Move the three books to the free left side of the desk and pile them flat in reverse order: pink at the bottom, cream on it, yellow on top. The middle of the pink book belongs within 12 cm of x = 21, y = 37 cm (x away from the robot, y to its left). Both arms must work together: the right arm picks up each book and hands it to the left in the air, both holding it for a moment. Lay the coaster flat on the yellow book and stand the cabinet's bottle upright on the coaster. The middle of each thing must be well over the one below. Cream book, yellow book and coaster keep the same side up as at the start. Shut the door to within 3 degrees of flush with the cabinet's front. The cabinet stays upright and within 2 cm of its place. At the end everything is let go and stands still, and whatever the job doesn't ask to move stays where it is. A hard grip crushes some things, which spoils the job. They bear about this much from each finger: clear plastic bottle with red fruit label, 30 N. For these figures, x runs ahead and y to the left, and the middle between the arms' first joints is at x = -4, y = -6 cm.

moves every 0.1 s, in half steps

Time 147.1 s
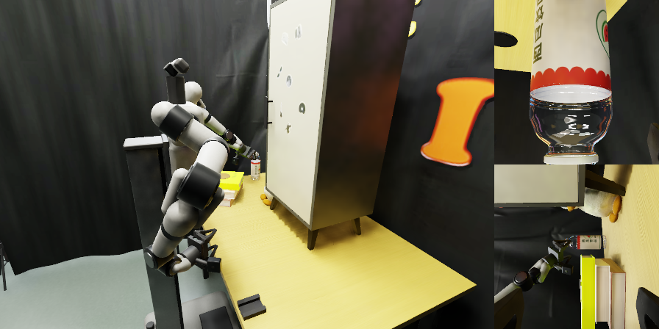C520 R473636428559499581500600500066e474556365 L508628629553570548433499575089e428535568

L524538516
L521534506
L524534514
L530534523
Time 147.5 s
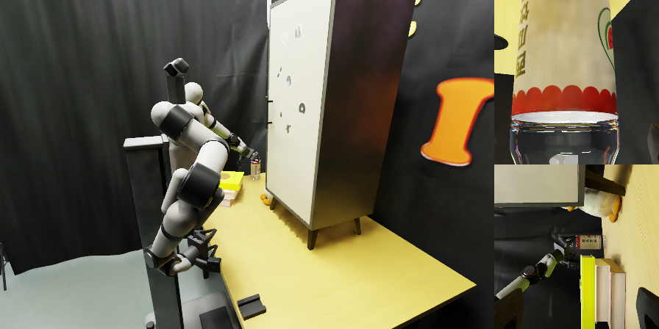C520 R473636428559499581500600500066e474556365 L513633634553569549433499574089e436544568

L532534517
L520526504497502501495e523536492
L507516492497502501495e501518498
L495514491497500501492
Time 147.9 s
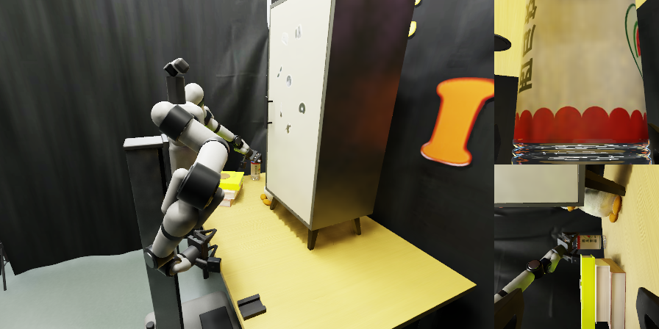C520 R473636428559499581500600500066e474556365 L518636635554570547434500575083e441550566

L489506500499498502492
L491502501499498502492
L493500501499500502492
L495502502499498502492
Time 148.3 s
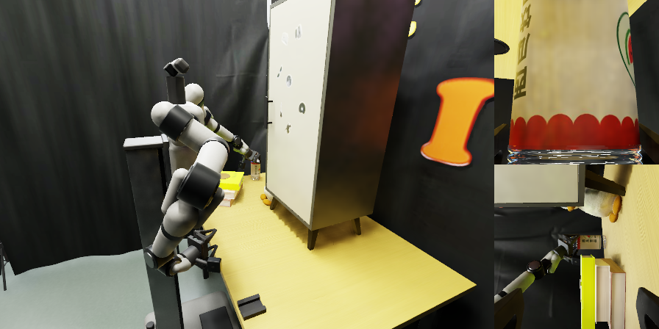C520 R473636428559499581500600500066e474556365 L517636635554570547434500575071e440550566

L498502499499500502492
L500502500500500500492
L500502500500500500492
L501500498500500500492
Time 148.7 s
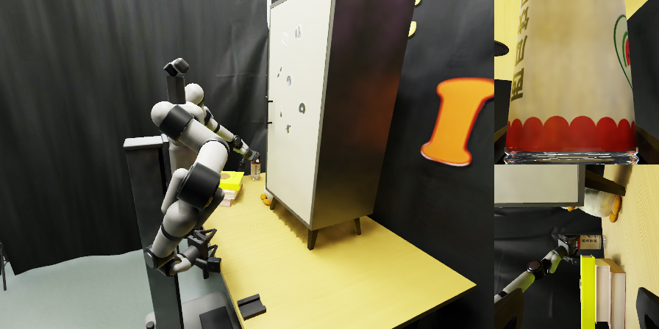C520 R473636428559499581500600500066e474556365 L517637635553570547434500575064e440550566

L501500498500500500492
L499500502500500500506
hold
hold
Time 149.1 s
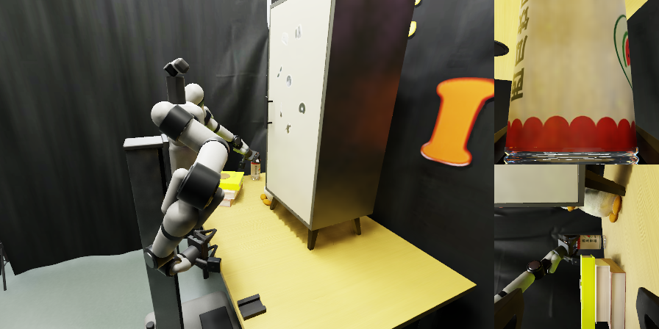C520 R473636428559499581500600500066e474556365 L517637635553570547434500575064e440549566

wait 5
L498474499
L498448499
L491420501
L483408504
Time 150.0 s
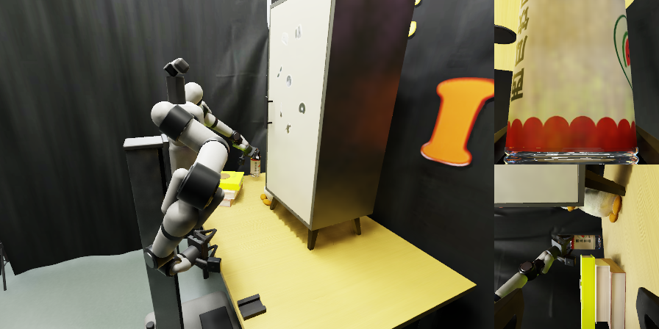C520 R473636428559499581500600500066e474556365 L516630633553571546435500576064e436543568

L465400497
L453400488
L447396483
L445396480
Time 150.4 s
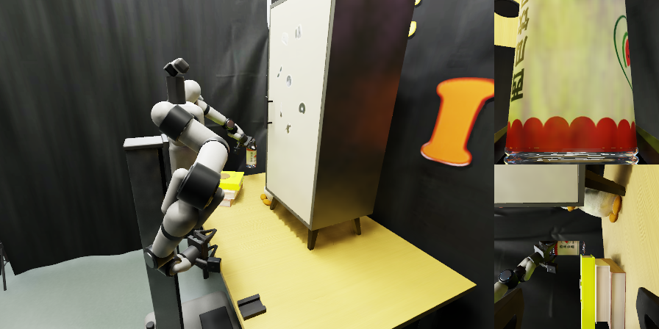C520 R473636428559499581500600500066e474556365 L508609628554571546435500576064e422524567

L439410465503500499500
L434426450503502499500
L437454447501502498500
L447470451501502498500
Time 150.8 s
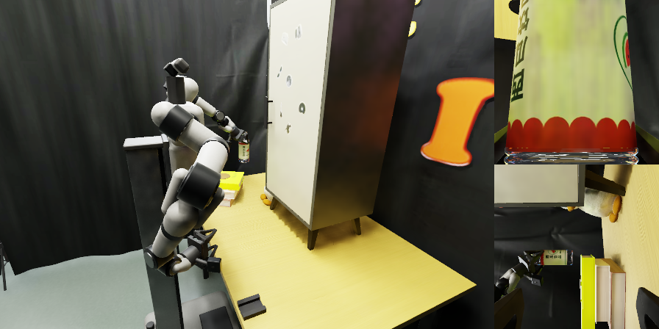C520 R473636428559499581500600500066e474556365 L496598617555571544437500578064e408511561

L455478452503504499500
L458486449503506499500
L457490451503506499500
L456494448503506499500
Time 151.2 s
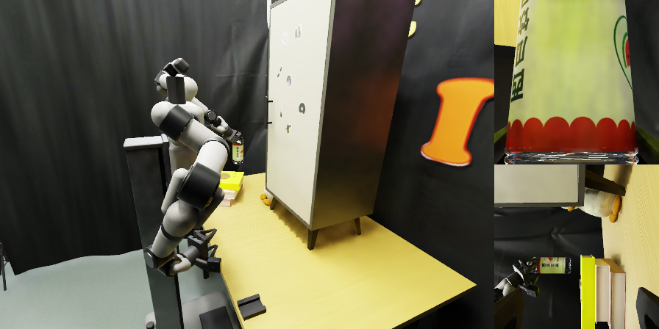C520 R473636428559499581500600500066e474556365 L487597605556571542440500580064e400505556

L458494444503506499500
L460494445501506498500e475466471
L460494445501506498500e480466468
L447508444501506503500
